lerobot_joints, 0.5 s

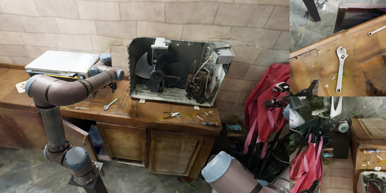R joints 45 -128 111 -95 -70 -42, 371 -535 422, 49 -1 -87, -1 100 -2, 88. L joints 78 -75 94 -108 -85 10, 595 512 183, 1 8 -100, 35 93 8, 88. Camera -341 33 1069, 71 14 -69, 19 -98 0
{"right_j1.pos": 44.6, "right_j2.pos": -127.5, "right_j3.pos": 110.8, "right_j4.pos": -95.0, "right_j5.pos": -70.4, "right_j6.pos": -42.1, "right_grip.pos": 100, "left_j1.pos": 78.3, "left_j2.pos": -75.3, "left_j3.pos": 94.3, "left_j4.pos": -108.2, "left_j5.pos": -85.4, "left_j6.pos": 10.0, "left_grip.pos": 100}

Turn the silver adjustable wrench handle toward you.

{"right_j1.pos": 44.6, "right_j2.pos": -127.5, "right_j3.pos": 110.8, "right_j4.pos": -95.0, "right_j5.pos": -70.4, "right_j6.pos": -42.1, "right_grip.pos": 100, "left_j1.pos": 80.7, "left_j2.pos": -58.1, "left_j3.pos": 88.4, "left_j4.pos": -110.1, "left_j5.pos": -86.8, "left_j6.pos": 18.1, "left_grip.pos": 100}
